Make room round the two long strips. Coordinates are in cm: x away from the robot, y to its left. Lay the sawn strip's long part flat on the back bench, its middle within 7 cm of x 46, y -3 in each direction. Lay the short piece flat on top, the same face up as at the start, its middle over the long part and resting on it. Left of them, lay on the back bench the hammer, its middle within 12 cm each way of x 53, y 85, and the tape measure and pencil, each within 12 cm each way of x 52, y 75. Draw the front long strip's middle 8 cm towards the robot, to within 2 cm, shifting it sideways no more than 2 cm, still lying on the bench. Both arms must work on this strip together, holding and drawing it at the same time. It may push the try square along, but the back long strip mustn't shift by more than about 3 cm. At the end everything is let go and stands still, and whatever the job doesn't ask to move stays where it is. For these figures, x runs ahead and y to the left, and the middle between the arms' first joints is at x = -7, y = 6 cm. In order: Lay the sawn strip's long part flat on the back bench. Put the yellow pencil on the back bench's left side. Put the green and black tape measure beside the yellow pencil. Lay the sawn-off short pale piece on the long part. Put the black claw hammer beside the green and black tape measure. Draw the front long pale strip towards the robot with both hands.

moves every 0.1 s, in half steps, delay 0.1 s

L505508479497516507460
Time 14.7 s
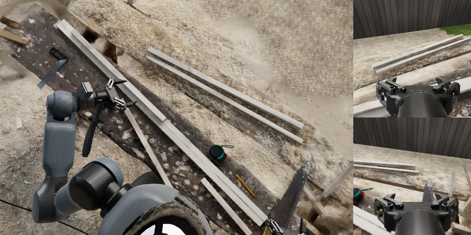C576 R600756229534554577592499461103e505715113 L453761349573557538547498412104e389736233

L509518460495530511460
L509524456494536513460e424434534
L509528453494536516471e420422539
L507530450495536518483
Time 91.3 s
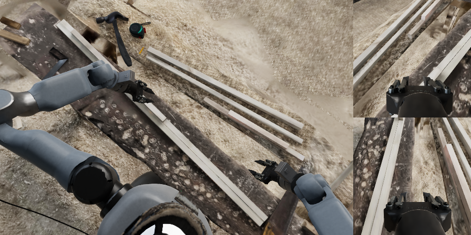C576 R575779269463587531565500576043e612656176 L473781345557582497495499400038e370673296

R466498431502504503500 L534498436501536502500
R464496432502504503500 L535498433499536503500
R464496432503504505500 L536498435500536500500
R465496434503504505500 L536498435500536500500
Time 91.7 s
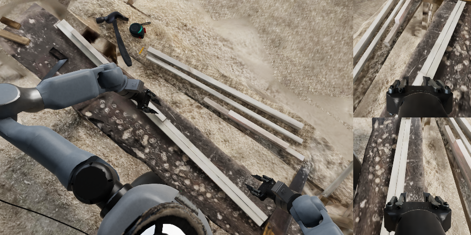C576 R570780255463586534568500574043e608659159 L479781331553583483469500405038e374672301

R467496433503504505500 L533498434498536501500
R467496436503504505500 L535498433500536500500
R468502437503504505500 L533504434501536502500
R470506441503504505500 L532508433501536502500
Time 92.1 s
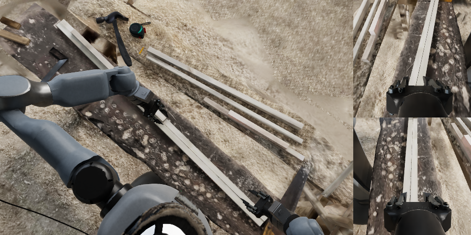C576 R566781240462585536570501572043e600665139 L486781318546584470446500416038e379673308

R479502468 L518504459500522500500
R487516485 L507522474498514501500
R493528483 L504536481498514501500
R494536473501502502500 L505538482498512501500
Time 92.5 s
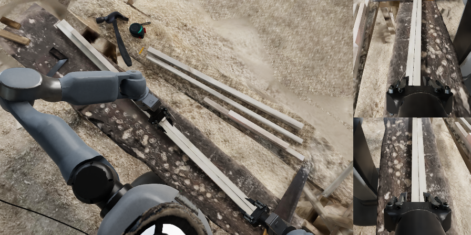C576 R563784233461584538571501571043e592672128 L489784310541584463433500426038e385673315

R500522486 L501526494501506502500
R500520493 L497522499
R503518498 L496522505
R501520494 L493524504e516494513
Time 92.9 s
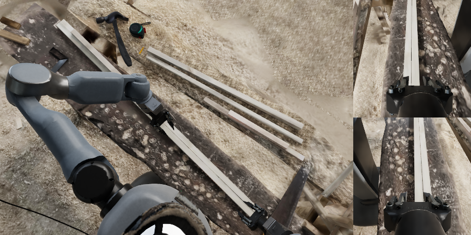C576 R563789230461583539571500570043e593671129 L490789308539584461429500429038e389674318

R502516499 L496520505e515492512
R501512497 L499512506
R501510497 L499510506
R500510500 L498512504
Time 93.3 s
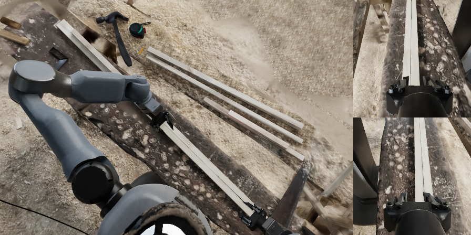C576 R563792230461584539571501570043e596669133 L489792308538584461429500429038e391673320

R500510500 L498514504
R501510497 L498514504
R501506497 L498510501
L498504501
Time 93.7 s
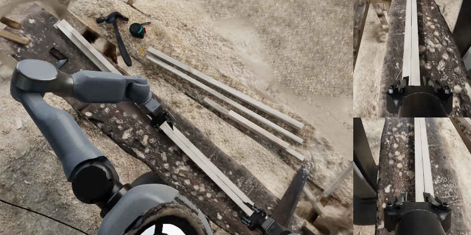C576 R563794229461584539571501570043e598668135 L489794309538584461429500429038e392673321

hold
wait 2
L498510501
L498520501
L498518501
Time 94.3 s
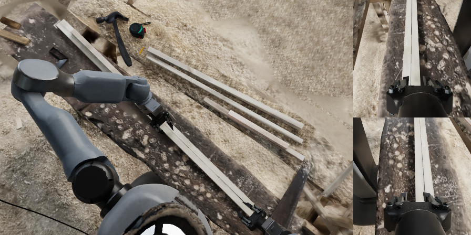C576 R563794229461583539571501570043e598668136 L489795309538584461429500429038e392673322

L498512501
L500508500
L500508500
L496506498
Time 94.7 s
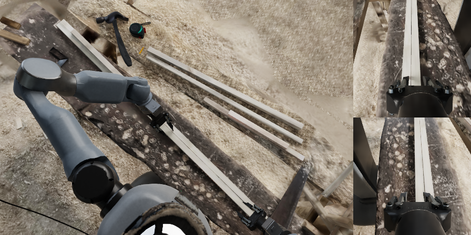C576 R563794230461583539571501570043e598668136 L489797309539584461429500429038e394674323

L493506497
L491506497e504492502
L488506493e501490502
L488506493
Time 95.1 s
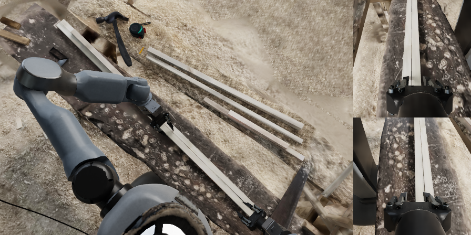C576 R563794230461583539571501570043e598668136 L489797309539583462430501429038e394673323

L487506492
L486506490
L486506490
L486506490
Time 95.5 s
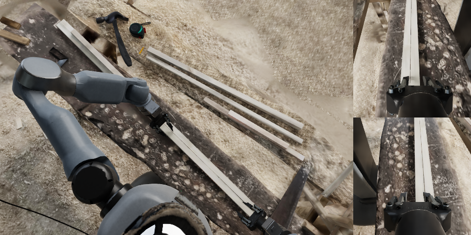C576 R563794230461583539571501570043e598668136 L489797308539584462430501429038e394673322

L486506490
L486506490
L490502492
L493500493
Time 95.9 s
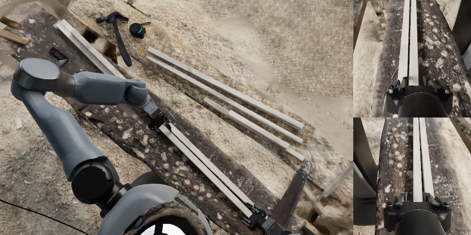C576 R563794230461583539571501570043e598668136 L487798307539584462430500429038e393673322

L493502490
L494502492
L496500493
L497500495
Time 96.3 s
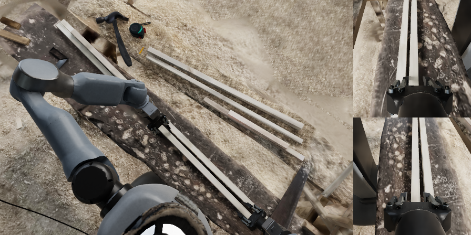C576 R563794230461583539571501570043e598668136 L486798306539584462430500429038e392673321

L497500495
L498500497
L498500497
L498502497
L498502497
L498500497
L498500497
L498500497
L498502497
L498502497
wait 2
R499508496
R497516492
R499514491
R499514496 L503500501
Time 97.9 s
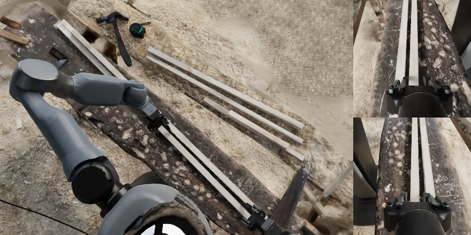C576 R563795229461583539571501570043e599667137 L486798306538584461430500429038e392673321

R500514500 L507500503
R501514497 L509500503
R502510499 L507500507
R503506501 L506504508
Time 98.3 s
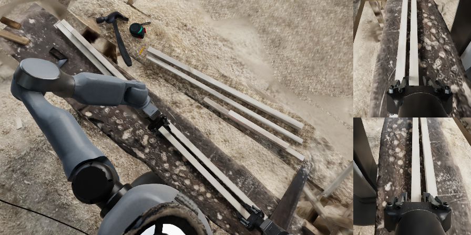C576 R563798228461583539572501570043e601666141 L486798305538584461429499429038e393673322

R501506502 L504508507
R502506503 L503508505
R501504502 L503508505
R502502503500500500460 L503506505500498500462
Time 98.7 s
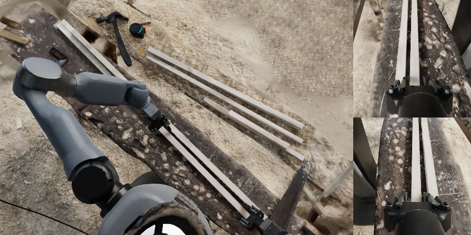C576 R563799228461583539572501570043e603666143 L487800306538584461429499429038e394673323

R502500503500500500460 L502502506500498500462
R504500502499498498469 L501500504500498500474
R504500502499500498475 L501500504500498500475
R504498502502500499475 L501500504500500500475
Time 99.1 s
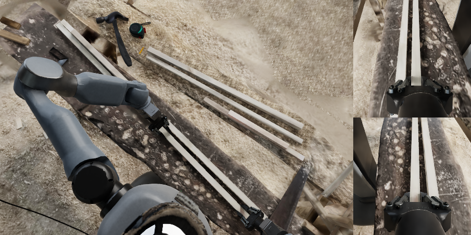C576 R563800228461584538571502570026e603666144 L487800306538584461429499429026e395673323

R501498502502500499475 L501500504500500500475
R501500502 L501500504
L499500506
L499500506
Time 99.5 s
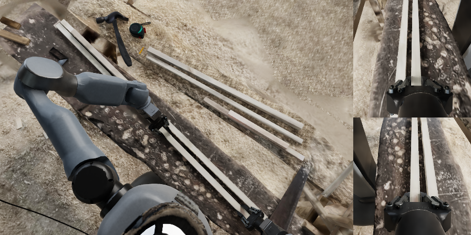C576 R563800228461583539572501570026e603666143 L487800306538584461429499429026e395673323

L501500504
L502500506
L502500506
L501500504
L501500504
L501500504
L501500504
L501500504
L501500504
L501500504
R498498497 L498500501
R496496493 L494500499
R484496484 L485500488
R476498475 L477502480
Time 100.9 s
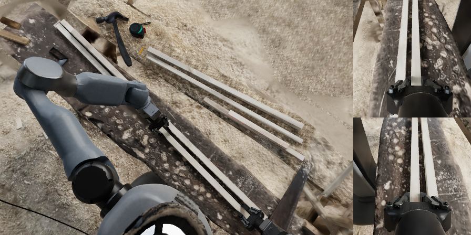C576 R563799228462584539571500570026e601667141 L487800305539583461429499429026e394673323

R469500465 L470502470
R469500465 L469502468
R477500477 L477504480
R482500481 L483502485
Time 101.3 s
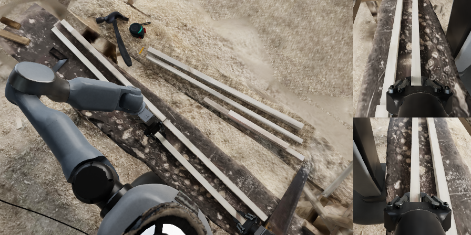C576 R557799222461584539571500570026e595670131 L482800299538583460429499429026e389673319

R482500481 L482502483
R481500479 L481502482
R487500485 L485502488
R492500491 L491502494
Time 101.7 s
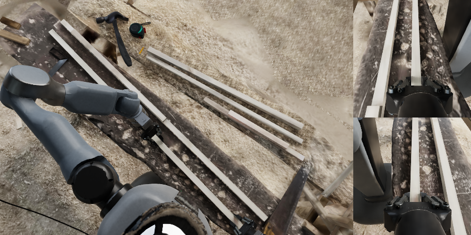C576 R554799218461584539571500570026e589673125 L479800296538583460429499429026e386673316

R493500493 L492502496
R492502491 L491502494
R491502489 L490502492
R492500488 L491502494
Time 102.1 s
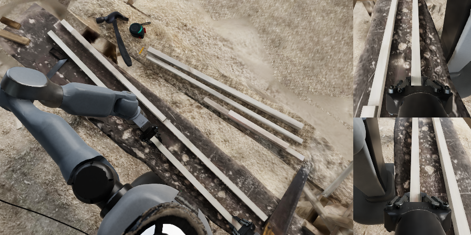C576 R553799217461584539571500570026e586674122 L477800294538584461429499429026e385673315

R493500490 L491502494
R492502491 L491502494
R496502493 L494502499
hold
